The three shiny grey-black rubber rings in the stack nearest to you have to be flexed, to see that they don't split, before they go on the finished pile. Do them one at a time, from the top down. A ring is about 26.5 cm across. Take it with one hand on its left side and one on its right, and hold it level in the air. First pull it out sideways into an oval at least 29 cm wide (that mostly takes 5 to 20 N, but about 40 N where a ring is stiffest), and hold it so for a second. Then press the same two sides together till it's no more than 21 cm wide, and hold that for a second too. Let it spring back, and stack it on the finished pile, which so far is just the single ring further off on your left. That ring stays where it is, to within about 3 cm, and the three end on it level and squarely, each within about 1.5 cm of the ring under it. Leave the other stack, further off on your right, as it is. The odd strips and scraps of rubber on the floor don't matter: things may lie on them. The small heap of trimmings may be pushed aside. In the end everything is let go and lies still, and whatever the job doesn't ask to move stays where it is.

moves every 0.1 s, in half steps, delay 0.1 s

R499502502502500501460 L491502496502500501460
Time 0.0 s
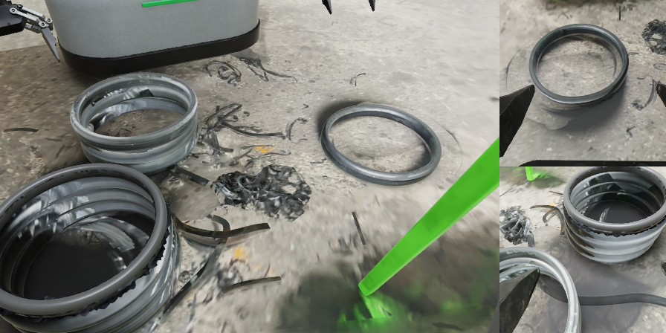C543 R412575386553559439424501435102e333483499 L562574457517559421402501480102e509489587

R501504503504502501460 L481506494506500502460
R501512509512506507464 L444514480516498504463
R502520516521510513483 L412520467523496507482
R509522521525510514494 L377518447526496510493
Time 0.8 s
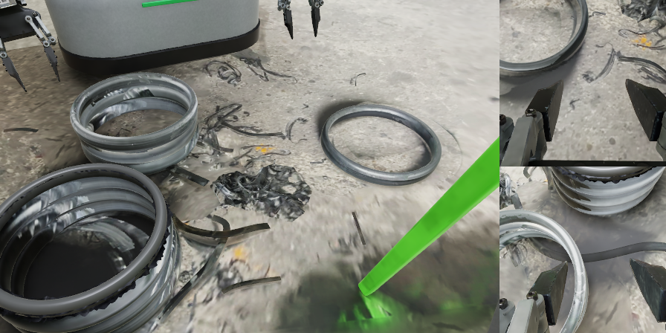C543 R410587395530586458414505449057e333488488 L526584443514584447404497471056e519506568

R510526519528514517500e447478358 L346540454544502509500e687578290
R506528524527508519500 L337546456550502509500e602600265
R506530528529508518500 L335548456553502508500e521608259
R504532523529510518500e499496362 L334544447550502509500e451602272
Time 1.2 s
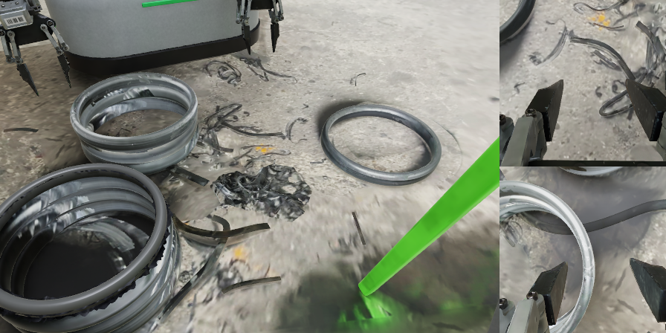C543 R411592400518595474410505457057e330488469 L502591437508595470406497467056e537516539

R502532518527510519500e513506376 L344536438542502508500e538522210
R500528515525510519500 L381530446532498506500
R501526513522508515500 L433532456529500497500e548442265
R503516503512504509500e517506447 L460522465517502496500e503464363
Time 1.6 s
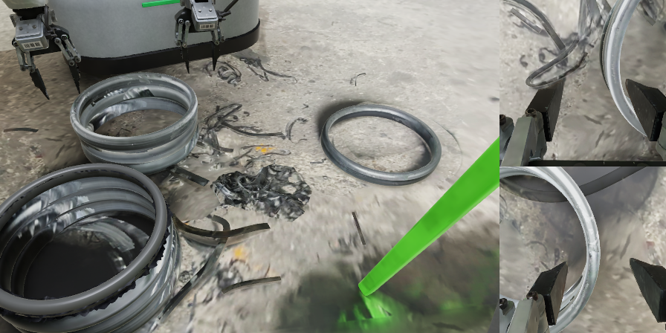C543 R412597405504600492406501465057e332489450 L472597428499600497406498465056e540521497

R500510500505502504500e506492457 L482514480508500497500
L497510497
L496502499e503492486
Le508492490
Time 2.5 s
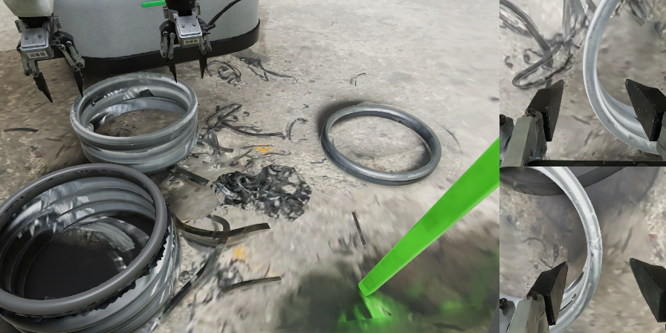C543 R412599405502600494406500466055e334490444 L470599425500600500406500465054e540517482

R500522500500500500488 L501526503500500500488
R503552503502500501491e514512482 L503554503500500500491e508490486
R503576503e522520477 L503576503e503490482
R497564503 L512562503
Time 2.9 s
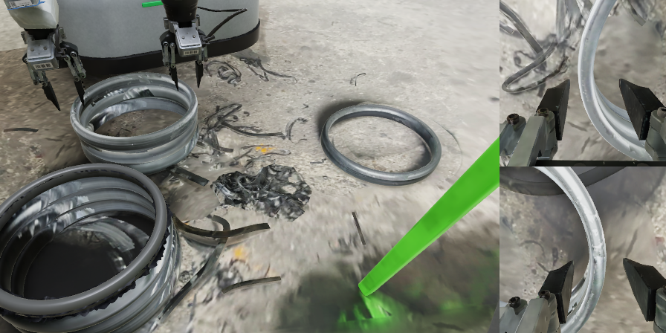C543 R412609405502600495406500466045e336492442 L470610426500600500406500465044e540516481

R496540505 L507540503
R500516500500500500460e504496484 L497516501500502500460
R502506501500500500460e500492483 L497506503500502500460e502496490
R499500497500500500467 L498500499500500500466e502494490
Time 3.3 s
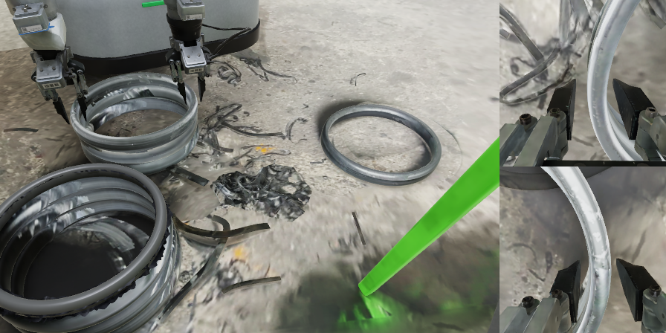C543 R412613405502600495406500466016e337494440 L470613426500600500406500466016e540516480

R500500500500500500486 L501498498500500500485
R500500500500500500486 L499498497500500500486
R500500500500500500487 L499498497500500500486
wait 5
R500488500 L500490500
R500478500 L500478500
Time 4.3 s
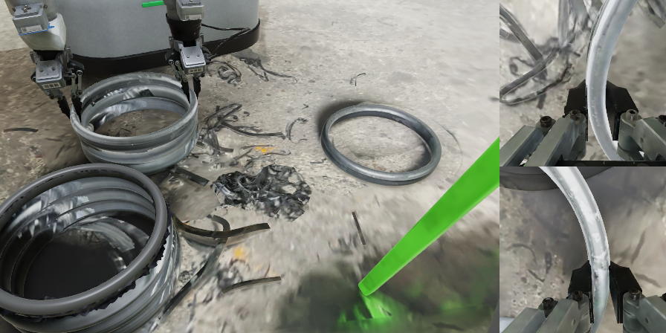C543 R412612406502600495406500466014e336491438 L470612426500600500406500466014e541514479

R490464494 L510464502
R480454490497500501490e480444464 L524456505501500498490e536470486
R462460483496500505490e477434461 L541460510500500496490e545462485
R448468475495498507490 L559470513499502491490
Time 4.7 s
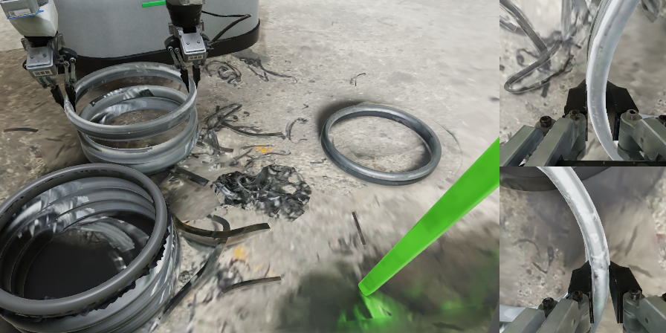C543 R410604404503600495406501467015e334484435 L472604427499600500406499466015e546511478

R445486480497498507490 L561490520502500490490
R444498480496498509490 L558502517504498491490
R451504483498500510490 L551508514504498491490e526476493
R456504480496500511490e498484488 L546510508502498490490e521478491
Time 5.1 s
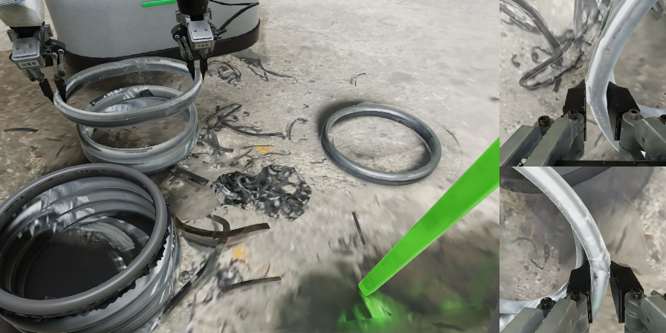C543 R408602404504600496406503466016e332479433 L475602429499600501406499466016e549508478

R457504479496500511490e498486488 L543510504502500490490
R456504480496500511490 L543510506502498490490
R458504481496500511490 L543512506502498490490
R458504481496500511490 L540512507502498490490
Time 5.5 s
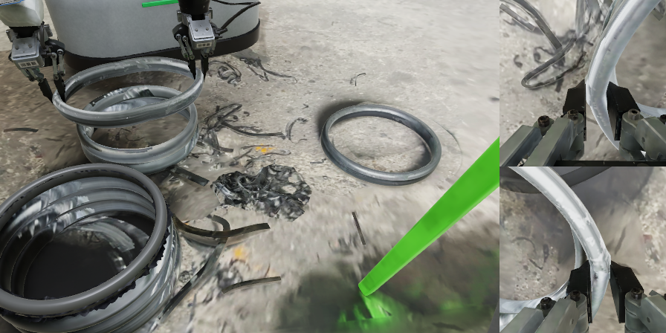C543 R407602404504600495406502466016e332478432 L475602429499600500406499467016e551507476

R458504481496500511490 L540512507502498490490
R458504481496500511490 L541512506502498490490
R458504481496500511490 L541510506502498490490
R458504481496502511490 L540510507501498492490
R458504481496502511490 L540510507501498492490
R458504481496500511490 L540512507504498491490
R458504481496500511490 L541512506504498491490
R459504479496500511490 L541512506502498490490
R459504479496500511490 L541510506502496490490
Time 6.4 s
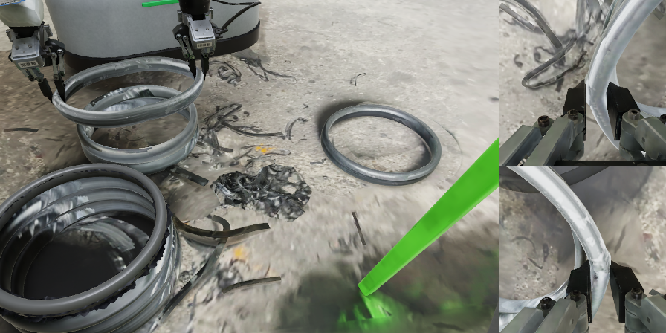C543 R407602404504600496406502466016e332478432 L475602429499600500406499467016e551507476

R459504479496500511490 L541510506502496490490
R475504486496500509490 L523512501501498492490
R492504493497500507490 L507512494500498494490
R527504507499500504490 L472510484501498498490
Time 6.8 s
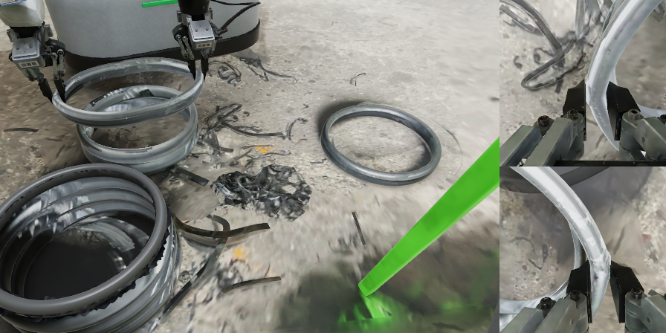C543 R408602404502600495406501466016e333481432 L474602428500600500406500466016e549507474

R559504519501500498490 L443508475499498502490e458502453
R583500529501500492490e530544488 L422506469498498506490e450502448
R598498535503500488490e536544486 L411502464497502507490
R594494535504498489490 L415498475499502508490
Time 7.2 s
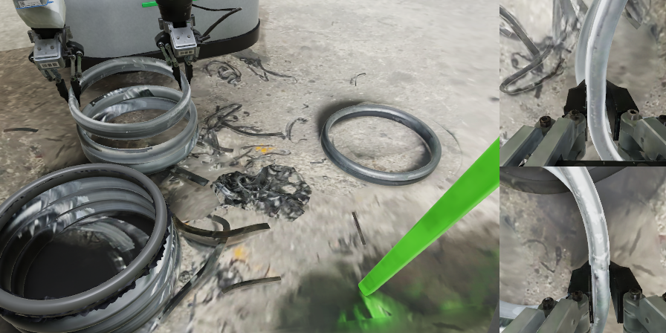C543 R418604407501600494406499466014e338488432 L463604422501600499406500465015e541508468

R585492534504500489490 L421494482498502510490
R566490524504500489490 L440492493498502510490
R553490519504498489490e510506491 L451490500498502510490e488496487
R546488514503498488490e506502491 L454490501498502510490e494496489
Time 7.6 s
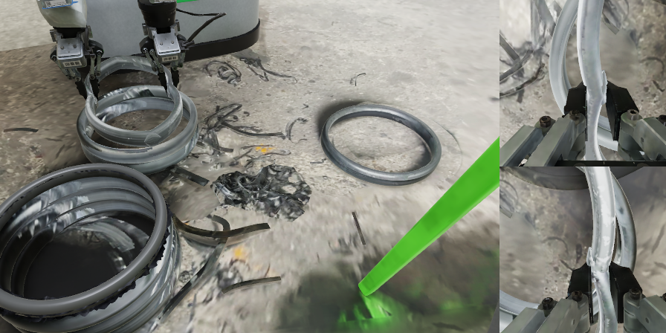C543 R422604409501600495406499466014e341492431 L460605420501600499407501464015e536509465

R542488513503500488490 L455488499498502510490
R542488513503500488490 L455488499498502510490
R542488514503500488490 L457488500498504510490
R542488514504498489490 L456488502498504510490
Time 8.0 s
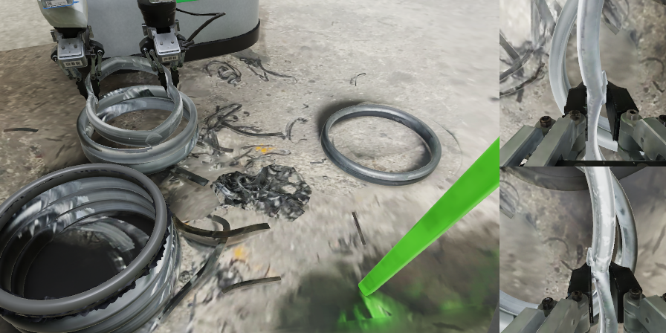C543 R422604409501600494406499467014e341492430 L460605420501600499407501464015e537508464

R542488514504498489490 L454490501498502510490
R542488513503500488490 L454490501498502510490
R542488513503500488490 L454490501500504511490
R542490513503498488490 L456490502500504511490
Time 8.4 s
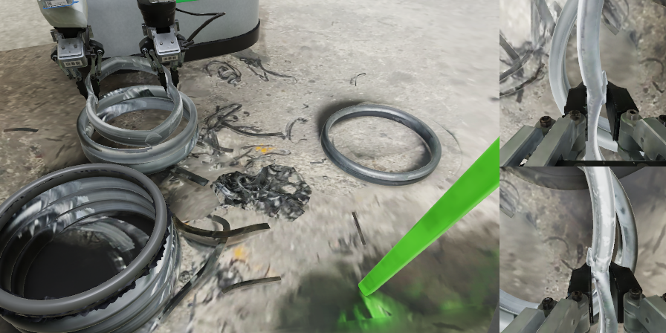C543 R422604409501600495406499467014e341491430 L460605420501600499407501464015e536508464

R542488513503498488490 L457488500498502510490
R542488514504500489490 L457488500498502510490
R542490514504500489490 L457488500498502510490
R542490514502500490490 L457488500498504510490
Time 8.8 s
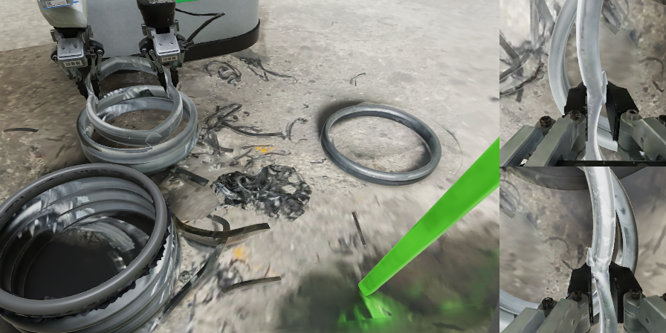C543 R422604409501600495406500467014e341491430 L460605420501600499407501464015e536508464

R542488513502498490490 L457488500498504510490
R542488514503498488490 L457488500498502510490
R542488514504498489490 L457488500498502510490
R542488514504498489490 L457488500498504510490
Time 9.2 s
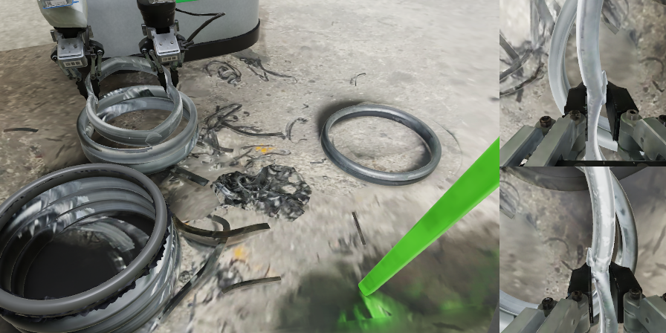C543 R422604409501600494406499466014e341491430 L460605420501600499407501464015e536508464

R542488514504500489490 L456488502498504510490
R542490513502500490490 L457488500498504510490
R542490513502500490490 L457488500498502510490
R542488513503498488490 L457488500498502510490
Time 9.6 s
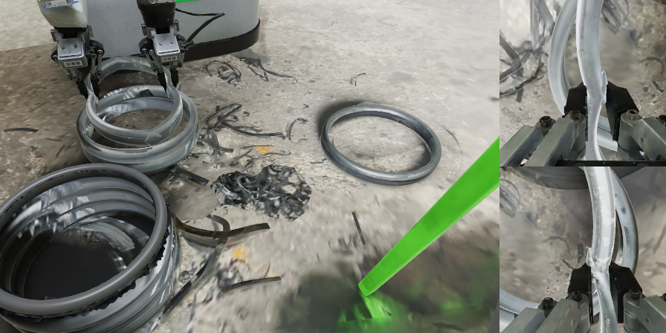C543 R422604409501600495406499467014e341491430 L460605420501600499407501464015e536508464

R542488514503498488490 L457488500498504510490
R542490514503500488490 L456488502498504510490
R542490514504500489490 L457488500498502510490
R542488514504498489490 L457488500498502510490
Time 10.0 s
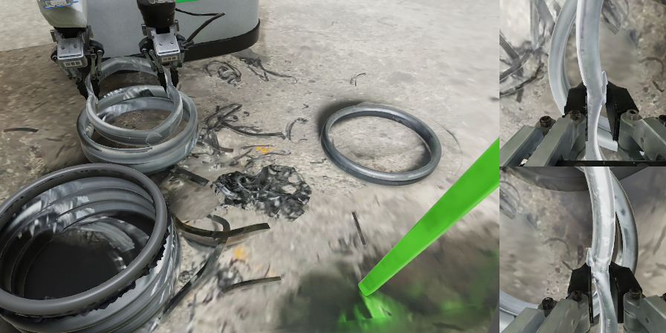C543 R422604409501600494406499467014e341491430 L460605420501600499407501464015e536508464

R542488514504498491490 L456488502498504510490
R542488513502500490490 L456488502498504510490
R542490513503500488490 L457488500498504510490
R542490514503498488490 L456488502498502510490
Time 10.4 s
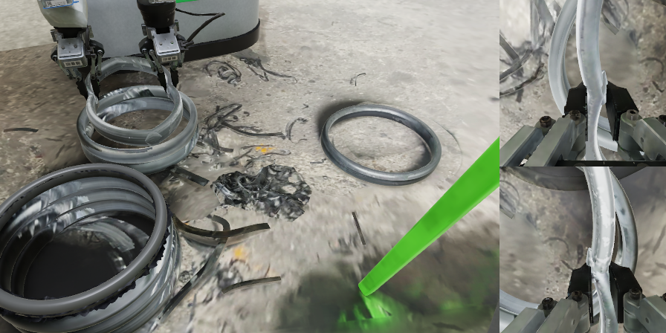C543 R422604409501600494406499467014e341492430 L460605420501600499407501464015e536508464

R541490516504498489490 L456488502498502510490
R541490516504498489490 L456490502498504510490
R524490510504500491490 L474488507498504510490
R506488502501500492490 L492488514499504508490
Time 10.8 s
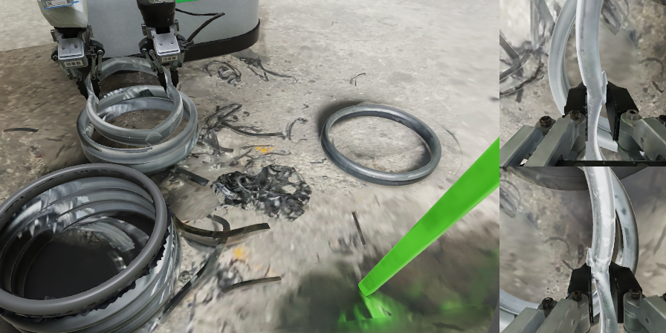C543 R422604409502600495406500466014e340490430 L460605420501600499407500464015e538508465

R480490492500500494490 L519490523500502504490
R462492487501498498490 L537490526501502503490
R462492487e481456488 L538494524e545474507
R467494487500500500490e486462486 L533496520500502500490e535472499
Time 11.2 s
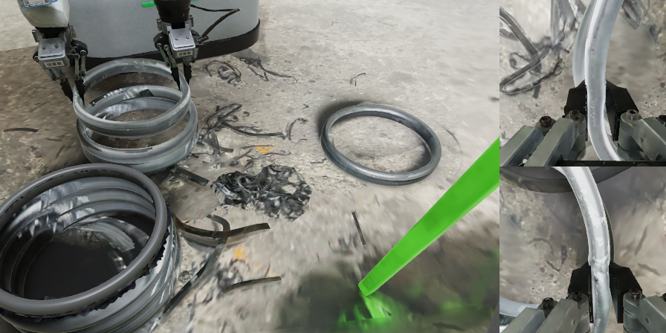C543 R413603406502600495406500466014e336483429 L469603425500600500406500465015e545505467

R481494494500500500540 L520496510
R494494498499500502540 L507500505
R500476500500500500536 L512502503
R506460502501500498516 L517500500e516478491
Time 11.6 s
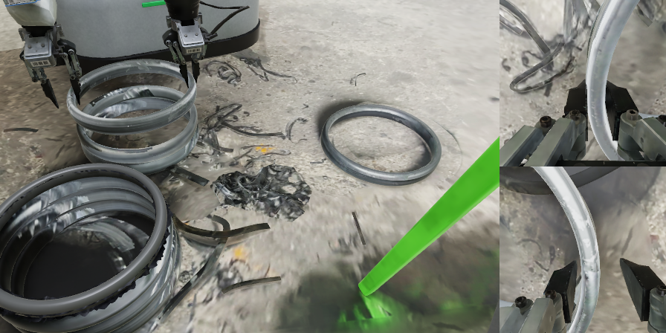C543 R411600406502600495406500467053e334478428 L472603426501600500406501465015e550501468

R503450497498500499505 L553498502500496500490e543466506
R507448499 L586498500500494500490
R507462499e494470487 L617500504500492500490
R506476496e499478487 L624498502499492502490
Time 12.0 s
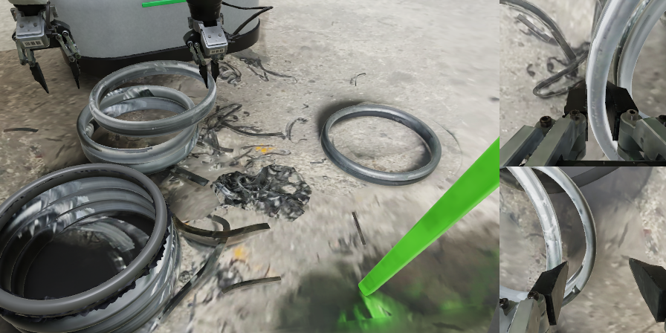C543 R412592405502600494406500467056e333474427 L487604427501600501408501462015e558496472

R502490501 L627494501497492503490
R503496503 L627494499497492501490
R503498503 L629496502499492502490e550470574
L630496498499490502490e541474575
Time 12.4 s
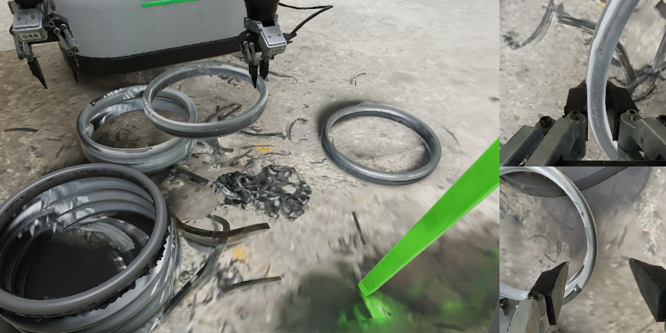C543 R412591405502600494406500466056e333472426 L514603428500600500409500458015e571487485

L634498499497488501490
L633500501497490501490
L635502502500490500490
L636506498498490499490
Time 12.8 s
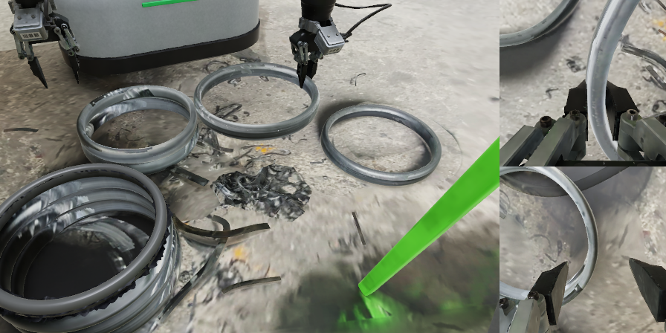C543 R412591405502600494406500466056e333472425 L544604429499600500413499451015e578481498

Re502490490 L637512497498490499490
Re503490488 L639516502500488500490
L639518502500488500490
L642520501498488499490
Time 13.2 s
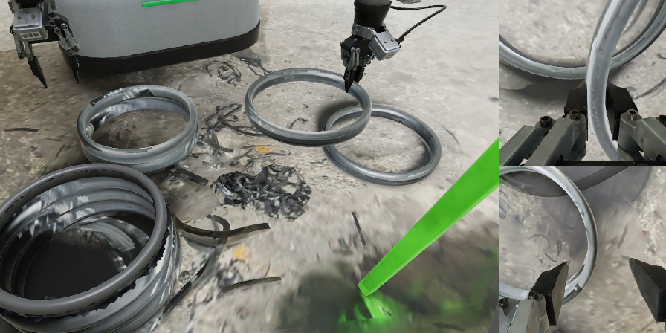C543 R412591405502600494406500466056e333471425 L566607429498600500415498447015e580477501

L641522502498488499490
L642524505498488499490
L628522504501490498490e501470442
L615516503501492496490e497468428
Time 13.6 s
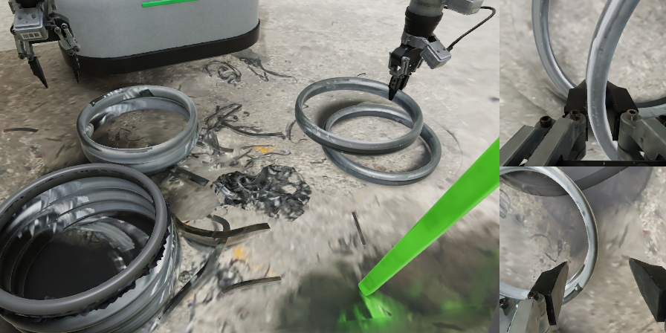C543 R412591405502600494406500466056e333471425 L592612430497600498419497441015e580475497

L580508504501496496490
L552502506
L518502503
Re503494493 L503500497
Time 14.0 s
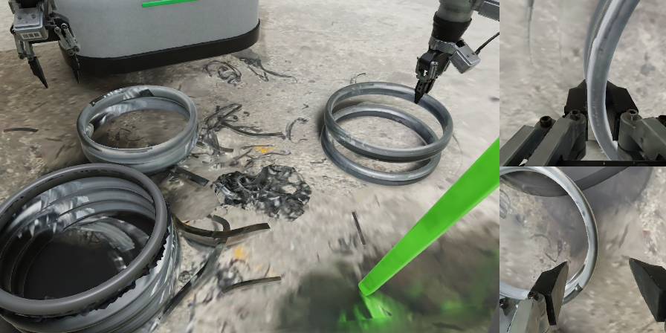C543 R412591405502600494406500467056e333471424 L603614431499600499420499440015e580472490

Re503494493
hold
hold
hold
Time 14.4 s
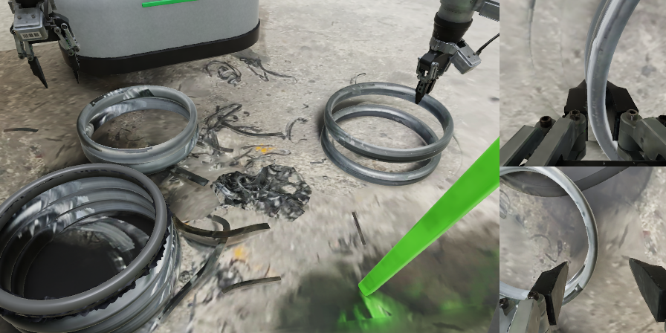C543 R412591405502600494406500466056e333470424 L603614430499600499420499440015e580472489

hold
hold
hold
hold
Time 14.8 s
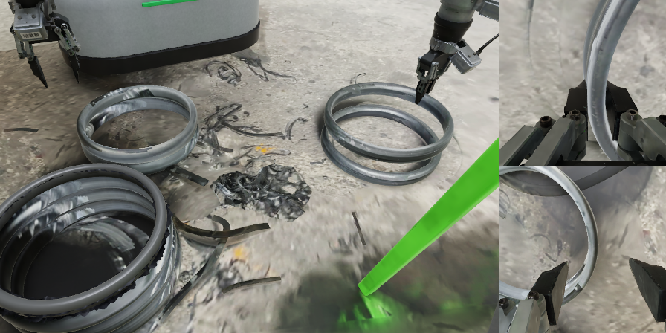C543 R412591405502600494406500466056e333470424 L603614430499600499420498440015e579473489

L500512500499498502490
L500522500500498504490
L499534502e483516463
L505538504
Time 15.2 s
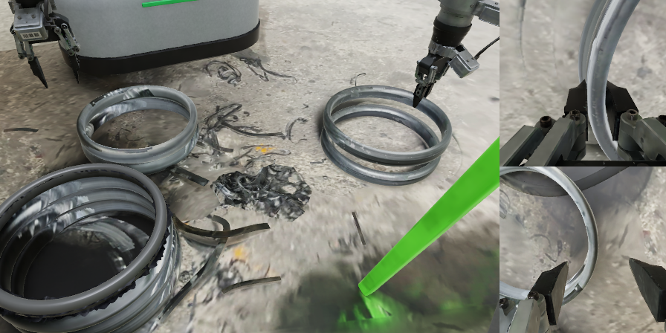C543 R412591405502600494406500466056e333470423 L601618429496600499421496439015e577475485

L507530505502500501490
L506522507
L509512506
L506506507
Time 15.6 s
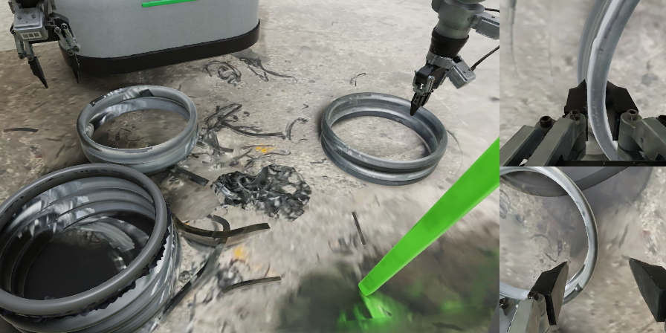C543 R412591405502600494406500466056e333470423 L602622429495600499421495439015e575477482

L503504508
L504502506
L504502506
L504502506
L504502506
L503502503
L503502503
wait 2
